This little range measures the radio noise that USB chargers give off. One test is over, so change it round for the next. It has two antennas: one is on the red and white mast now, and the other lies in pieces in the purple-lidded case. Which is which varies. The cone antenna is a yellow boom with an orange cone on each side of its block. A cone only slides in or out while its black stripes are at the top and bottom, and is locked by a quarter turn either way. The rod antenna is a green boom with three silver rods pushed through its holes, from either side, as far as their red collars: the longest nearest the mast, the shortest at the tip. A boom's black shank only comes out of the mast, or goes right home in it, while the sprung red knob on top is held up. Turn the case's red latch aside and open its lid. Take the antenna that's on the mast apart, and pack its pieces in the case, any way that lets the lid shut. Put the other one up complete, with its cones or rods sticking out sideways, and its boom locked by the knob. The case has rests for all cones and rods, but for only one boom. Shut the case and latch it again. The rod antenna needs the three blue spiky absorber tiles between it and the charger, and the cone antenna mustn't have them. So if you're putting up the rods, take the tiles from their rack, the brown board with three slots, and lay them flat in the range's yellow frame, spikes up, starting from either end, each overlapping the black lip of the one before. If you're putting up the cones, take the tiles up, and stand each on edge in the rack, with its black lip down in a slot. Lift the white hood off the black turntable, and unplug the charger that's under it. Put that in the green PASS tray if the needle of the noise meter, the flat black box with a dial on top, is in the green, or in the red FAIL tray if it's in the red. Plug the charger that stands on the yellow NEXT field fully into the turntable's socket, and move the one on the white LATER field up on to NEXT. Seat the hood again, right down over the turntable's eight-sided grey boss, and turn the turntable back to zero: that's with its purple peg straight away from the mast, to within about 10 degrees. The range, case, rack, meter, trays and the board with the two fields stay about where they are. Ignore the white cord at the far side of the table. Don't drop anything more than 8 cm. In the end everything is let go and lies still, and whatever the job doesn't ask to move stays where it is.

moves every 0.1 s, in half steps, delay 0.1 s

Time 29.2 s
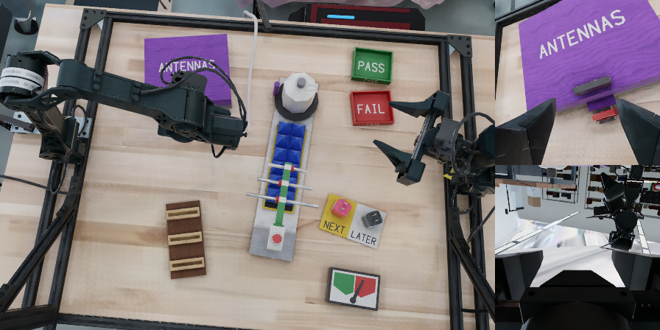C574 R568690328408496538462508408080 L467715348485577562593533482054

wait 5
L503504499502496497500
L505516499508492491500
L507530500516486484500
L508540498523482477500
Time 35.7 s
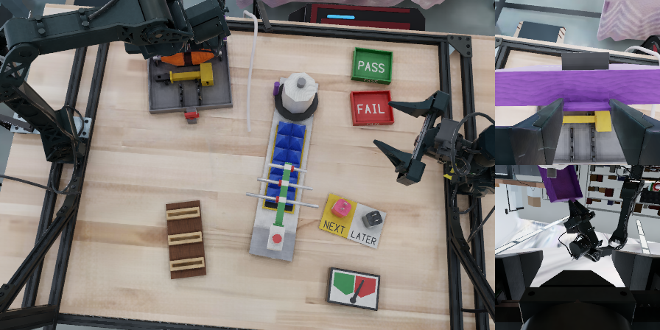C574 R568690328408496538462508408080 L466693376494581558600502508040

L498488527498500499500
L497490528498500499500
L498488531496500500500
L499490529
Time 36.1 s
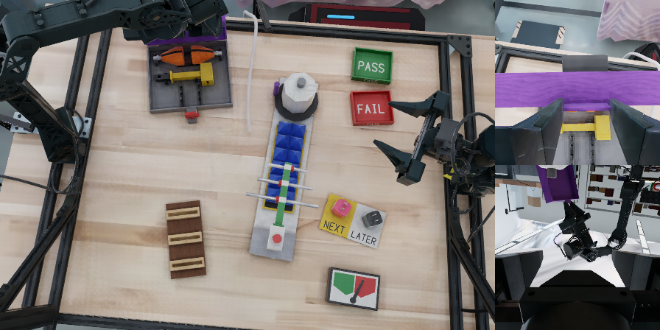C574 R568690328408496538462508408080 L466690382494583556600502507040

L498492527496500500500
L498494527
L497494528496500500500
L497494528
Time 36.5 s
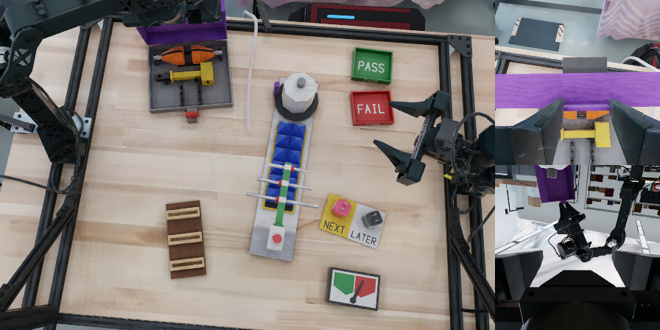C574 R568690328408496538462508408080 L466689387495584554600502507040

L499496529496500500500
L500496528
L497498528496500500500
L497500528
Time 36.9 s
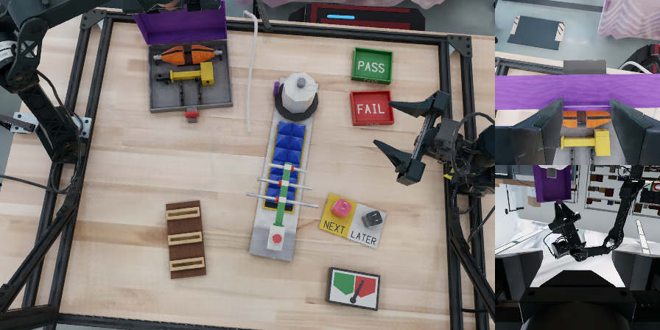C574 R568690328408496538462508408080 L465688393495586551600502507040

L499500529496500500500
L498502531
L498502527496500500500
L498502527
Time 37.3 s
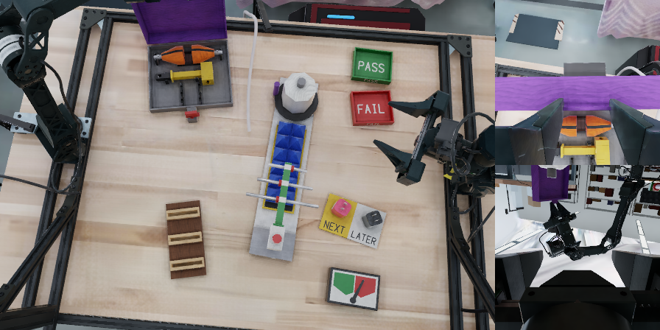C574 R568690328408496538462508408080 L465688399495587549600502507040

L498502527496500500500
L499504525
L498504522496500500500
L499504518
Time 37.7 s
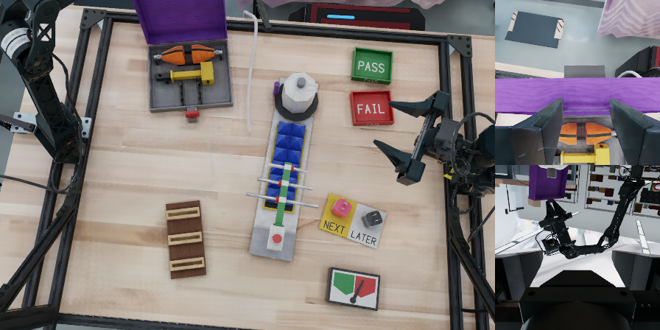C574 R568690328408496538462508408080 L465689404495589546600501507040

L500504519
L499504513
L499504513497500501500
L500504512
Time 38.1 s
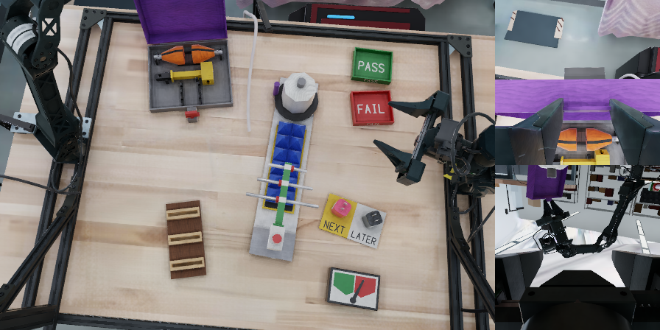C574 R568690328408496538462508408080 L464689408495589545600502508040

L500504512
L500504512
L498504511498500499500
L499506509
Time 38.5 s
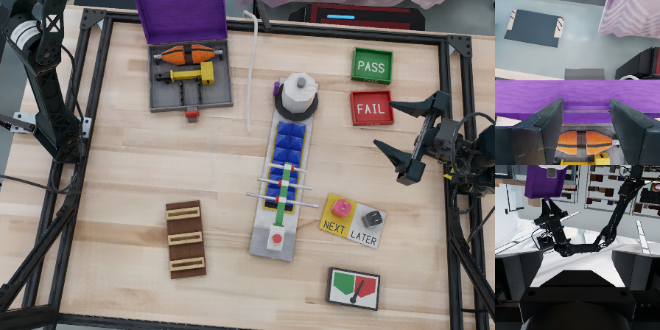C574 R568690328408496538462508408080 L464690410495590544600502508040

L501504510497500501500
L499504509
L499504509
L499504509498502499500
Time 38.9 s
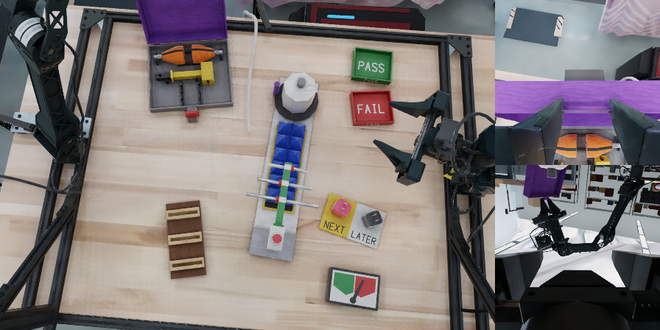C574 R568690328408496538462508408080 L464691412495590543600502508040

L499506509
L501504510
L499506509497500501500
L500504507
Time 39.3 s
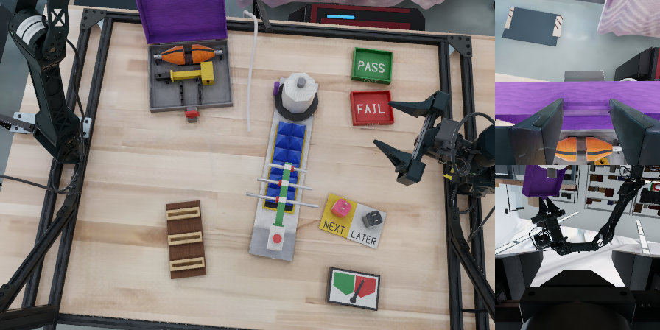C574 R568690328408496538462508408080 L464691413496590543600501507040

L500502504
hold
hold
hold
L500500500500500500514
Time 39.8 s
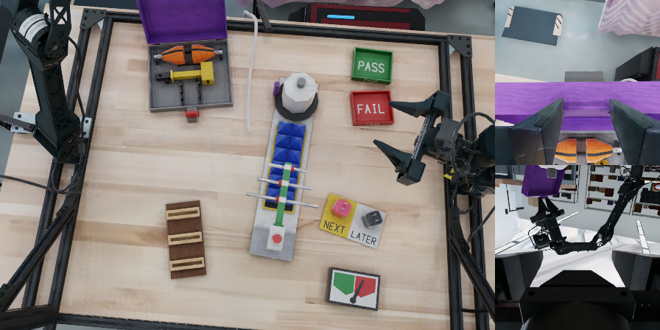C574 R568690328408496538462508408080 L464692414496591542600501507040

L500500500500500500513
L500500500500500500509
hold
hold
